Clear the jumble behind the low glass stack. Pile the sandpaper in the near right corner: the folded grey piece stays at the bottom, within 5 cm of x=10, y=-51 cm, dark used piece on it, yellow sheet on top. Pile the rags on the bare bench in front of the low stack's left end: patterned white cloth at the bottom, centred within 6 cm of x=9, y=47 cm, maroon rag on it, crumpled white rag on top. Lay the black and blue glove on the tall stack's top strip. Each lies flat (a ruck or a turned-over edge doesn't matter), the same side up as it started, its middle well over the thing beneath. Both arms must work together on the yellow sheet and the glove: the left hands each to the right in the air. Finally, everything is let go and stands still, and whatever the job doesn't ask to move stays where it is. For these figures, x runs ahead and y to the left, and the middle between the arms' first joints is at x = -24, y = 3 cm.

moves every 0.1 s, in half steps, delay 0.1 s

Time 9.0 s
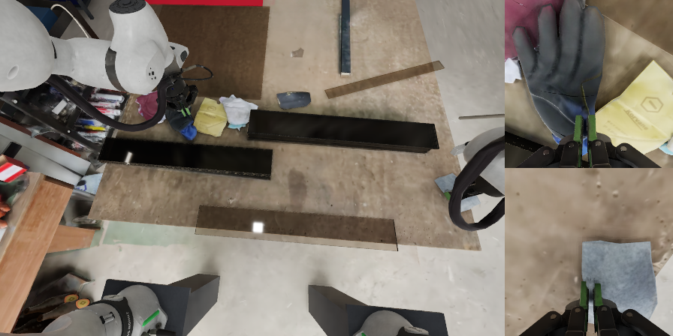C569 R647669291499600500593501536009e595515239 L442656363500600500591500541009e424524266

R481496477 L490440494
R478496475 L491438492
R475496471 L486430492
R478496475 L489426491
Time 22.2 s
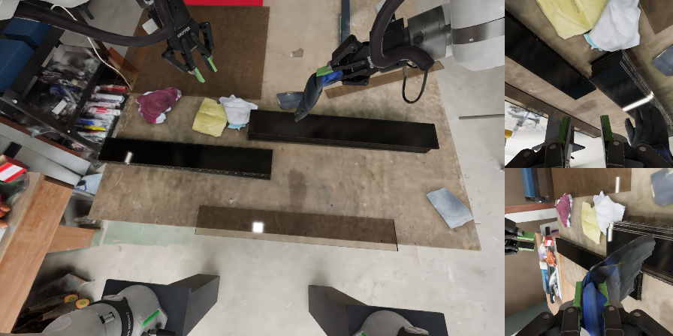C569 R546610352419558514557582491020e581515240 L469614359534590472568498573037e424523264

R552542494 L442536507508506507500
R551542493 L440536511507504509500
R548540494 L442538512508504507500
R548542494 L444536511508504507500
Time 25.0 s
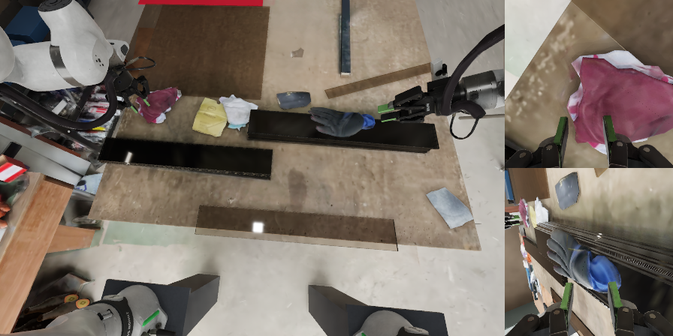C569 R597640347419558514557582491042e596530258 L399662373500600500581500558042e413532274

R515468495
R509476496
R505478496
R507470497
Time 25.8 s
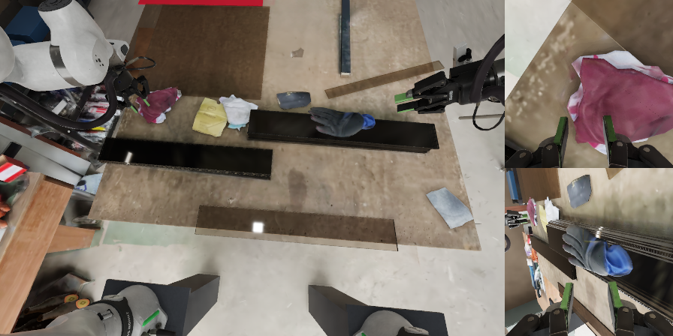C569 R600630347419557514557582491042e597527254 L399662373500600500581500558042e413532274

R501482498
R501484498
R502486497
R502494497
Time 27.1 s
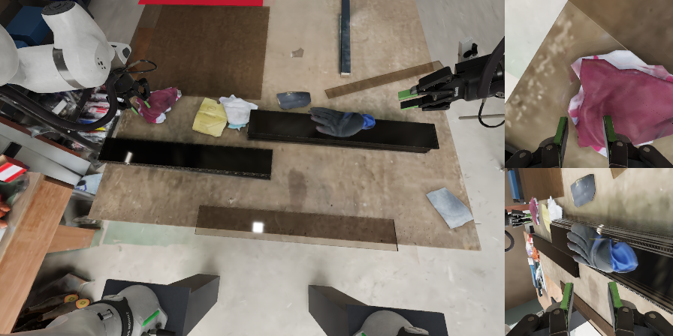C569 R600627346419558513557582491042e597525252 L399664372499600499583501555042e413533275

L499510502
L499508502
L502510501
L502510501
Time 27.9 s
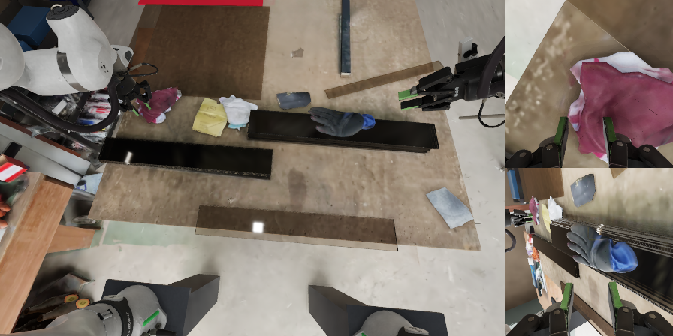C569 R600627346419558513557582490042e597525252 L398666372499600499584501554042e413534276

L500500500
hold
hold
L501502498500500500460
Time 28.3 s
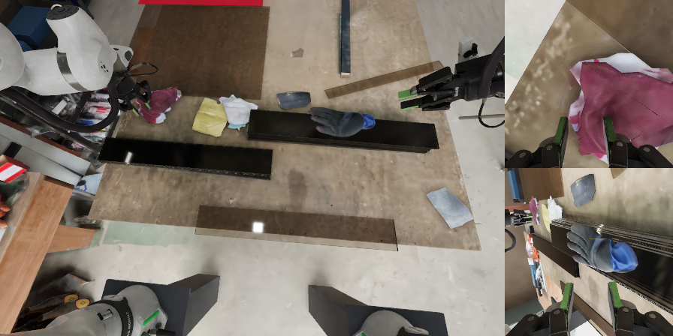C569 R600627346419558513557582490042e597525252 L398666373499600499584501554042e413534276

L501500498500500500460
L501500498500500500462
L498502496500500500472
L498502496500500500482
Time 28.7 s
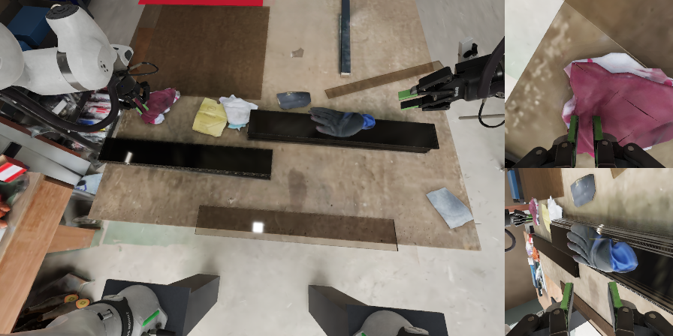C569 R600627346419558513557582490042e597525252 L398666373499600499584501554010e413534276

L503502499500500500491
L503482502500500500492
L505464503500500500492
L512428512
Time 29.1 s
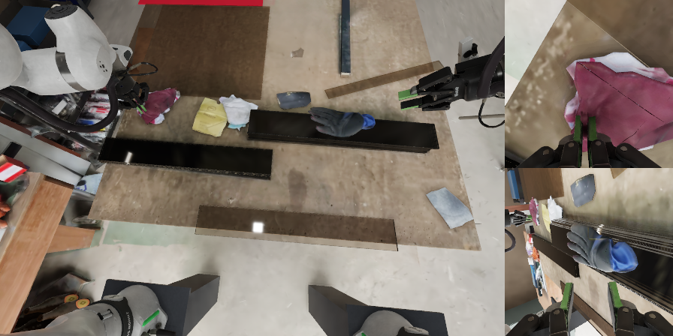C569 R600627346419558513557582490042e597525252 L399663373499600499584501554009e413533274

L516408519
L526398530
L531400535
L531400535
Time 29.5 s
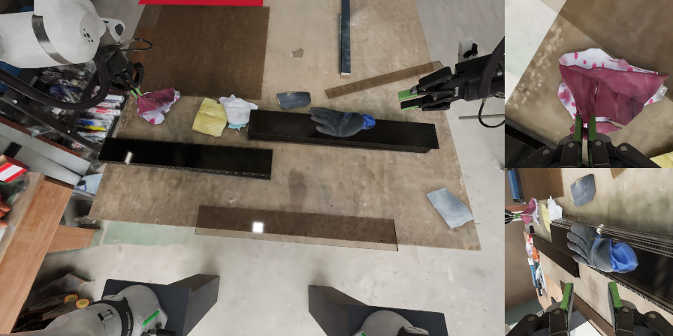C569 R600627346419558513557582490042e597525252 L404644378499600500584501554009e415528270

L526396530
L517402522
L513410517
L505450508
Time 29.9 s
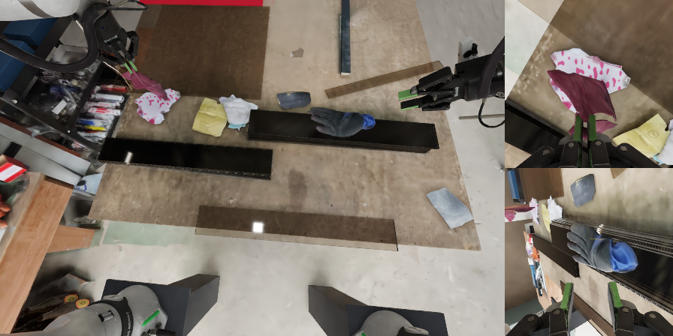C569 R600627346419558513557582490042e597525252 L408624383499600500584501554009e417526268

L502484501
L500504500
hold
L501492503
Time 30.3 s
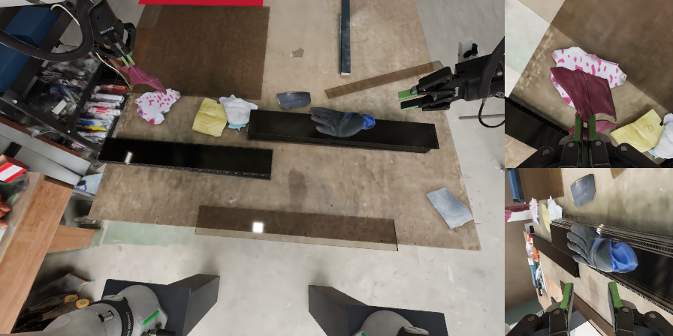C569 R600627346419558513557582490042e597525252 L409623384499600499584501554009e417526268

L500494500
hold
hold
hold
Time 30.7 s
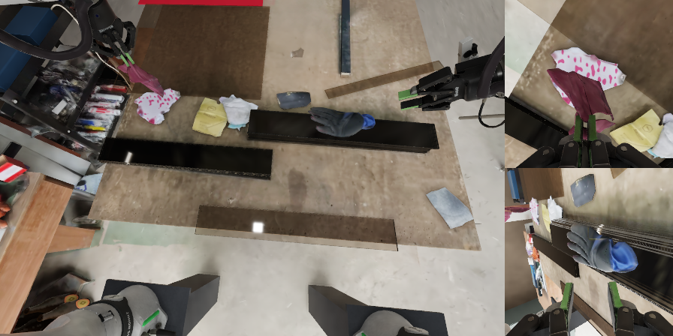C569 R600627346419558513557582490042e597525252 L409622384499600499584501554009e417525267

L509498489500504500492
L518498478500506500492
L532496463500510500492
L536494456500514500492
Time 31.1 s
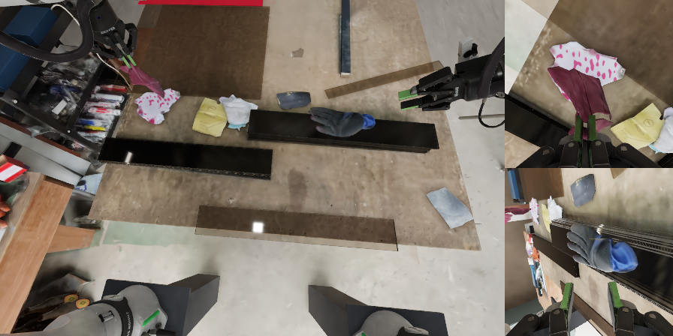C569 R600627346419558513557582490042e597525252 L412622379499600499586501551009e418522264

L540494449500516500492
L540494449502514501492
L541496448502514501492
L541498448503516499492
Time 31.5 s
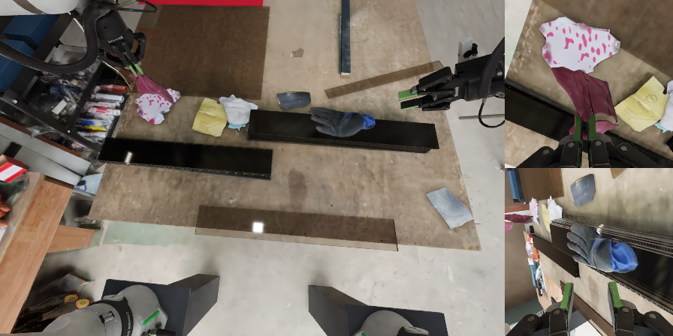C569 R600627346419558513557582490042e597525252 L421620369499600499591501541009e420516256

L541496448501516498492
L541496448500516500492
L543494449500516500492
L543496449503514499492
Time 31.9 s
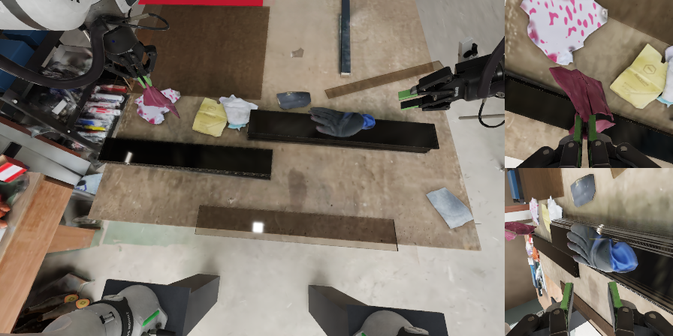C569 R600627346419558513557582490042e597525252 L430619358499600499596501529009e421511246

L539498446503514499492
L541498448500516500492
L544500450500516500492
L542502450501514498492
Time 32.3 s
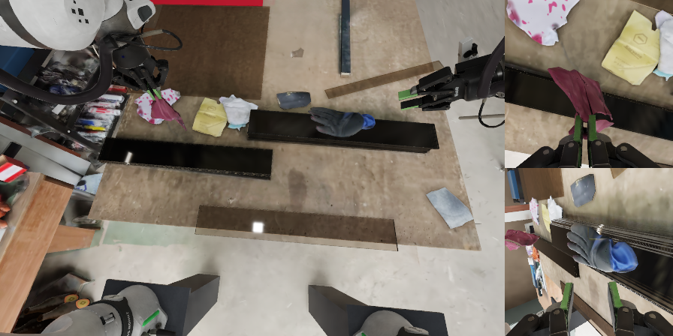C569 R600627346419558513557582490042e597525252 L439618347499600499598501518009e423508237

L541502448501514498492
L541502448501516498492
L544502450500516500492
L544504450501514498492
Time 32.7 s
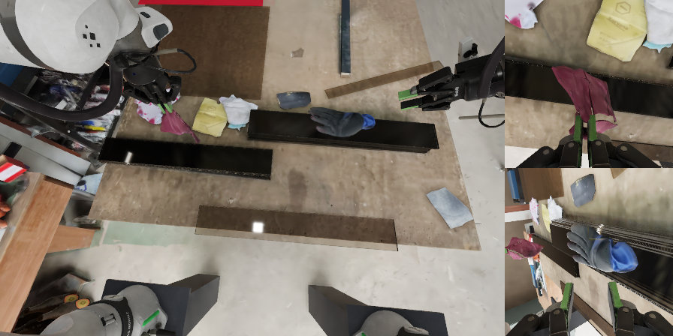C569 R600627346419558513557582490042e597525252 L448619335499600499600501507009e424505229

L543502449501514498492
L543500449503516499492
L543500449503516499492
L543502449501516498492
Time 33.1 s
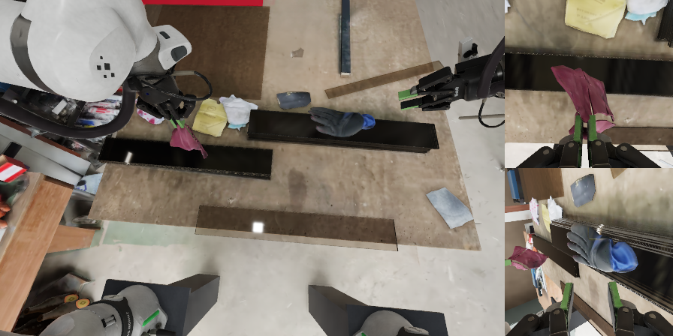C569 R600627346419558513557582491042e597525252 L457619324499600500600501495009e424504221

L541504448498514499492
L544502450500514500492
L544504450501516498492
L541508448501516498492
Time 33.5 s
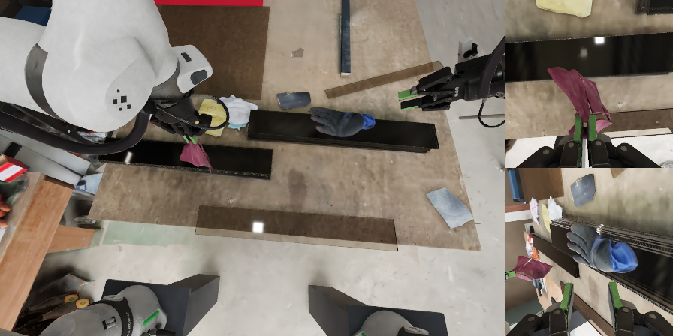C569 R600627346419558513557582490042e597525252 L466620313499600499599501484009e424504214

L536516447501514498492
L538518448501514498492
L535520449501514498492
L530522450501514498492
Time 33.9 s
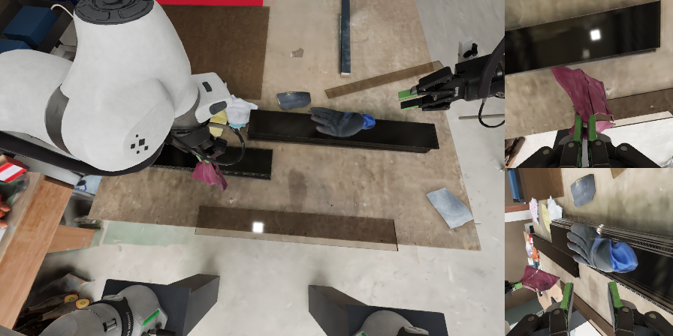C569 R600627346419558513557582490042e597525252 L473623302499600500596501473009e424504209

L516530461500512500492
L503534472501510498492
L480540490
L467546497
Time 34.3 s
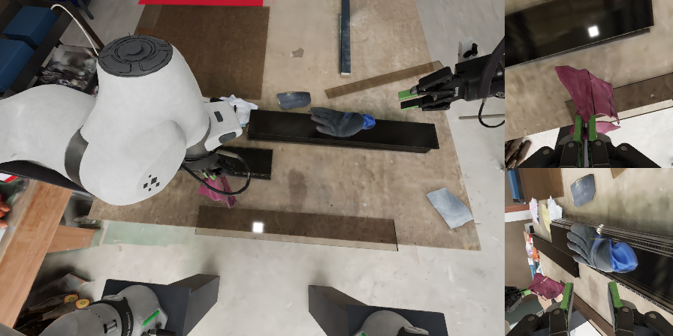C569 R600627346419558513557582490042e597525252 L475629296499600500594501467009e423504207

L453546504
L451544508
L448540509
L446540508
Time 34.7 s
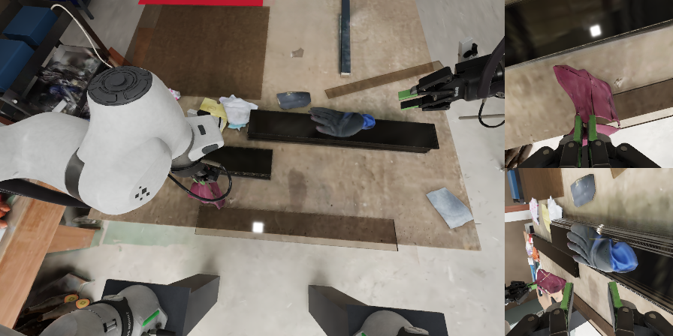C569 R600627346419558513557582490042e597525253 L465638296500600500594500467009e423504210

L446542508
L446544508
L448546509
L450546510
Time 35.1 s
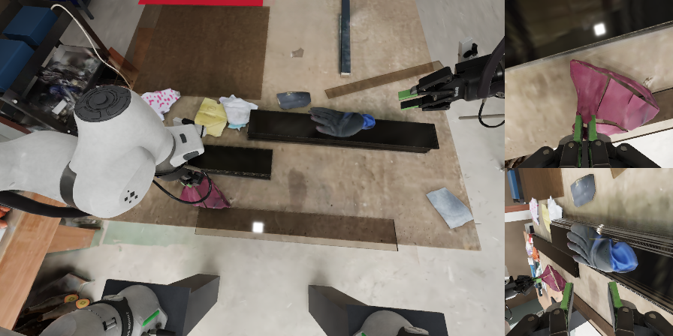C569 R600627346419558513557582490042e597525253 L452648297500600500594500467009e424504217

L451546508
L452546506
L471528506
L475524506
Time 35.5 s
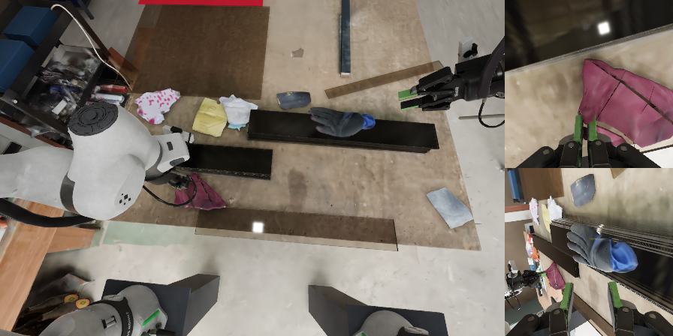C569 R600627346419558513557582490042e597525253 L443657297500600500594500467009e424505225

L475522506
L468530507
L475526506
L485518505
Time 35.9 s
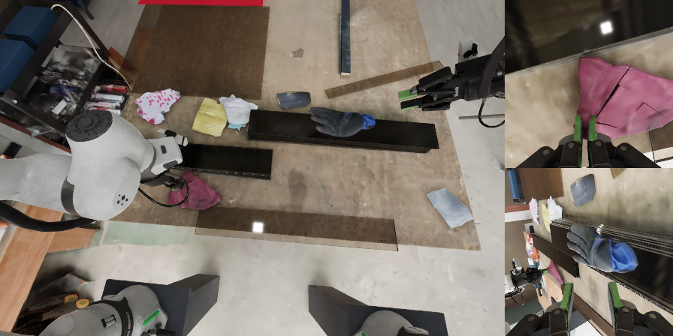C569 R600627346419558513557582490042e597525253 L438662298500600500594500467009e423506230

L486514503
L486514503
L489512503
L491510504
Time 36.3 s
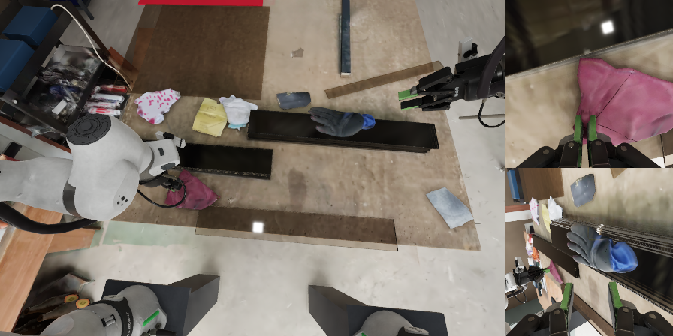C569 R600627346419558513557582490042e597525253 L436664298500600500594500467009e423507234

L491510504
L491512504
L493508503500500500522
L497504505500500500522
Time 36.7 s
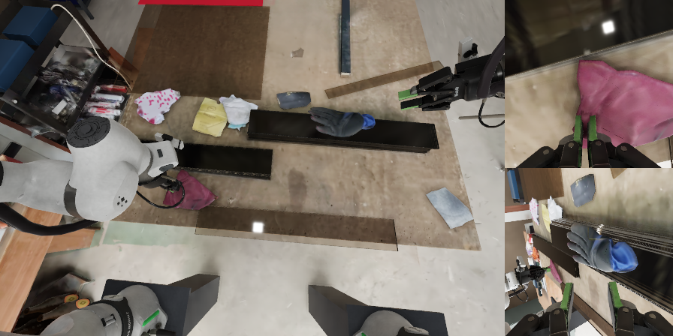C569 R600627346419558513557582490042e597525253 L434666298500600500594500467009e423507236

L500500504500502500522
L499500502500502500512
hold
hold
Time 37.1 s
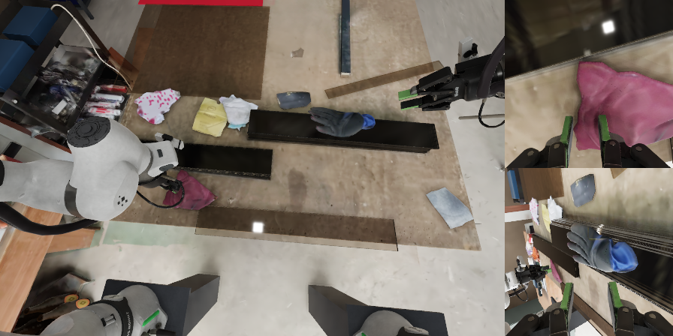C569 R600627346419558513557582490042e597526253 L434666298500600500594500466031e423507236

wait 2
R489502507502494497500 L495484509500496500500
R477504514506486494500 L490470517500490500500
R465508523509480489500 L485454526499486502500
R463512527510478487500 L485450528499484502500
